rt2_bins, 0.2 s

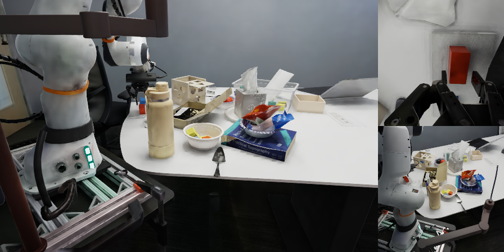R 465 295 64, 9 11 -99, -79 61 0, 43. Camera -233 -663 442, 68 62 -40, 67 -74 0

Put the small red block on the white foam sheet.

0 129 110 147 127 128 132 149
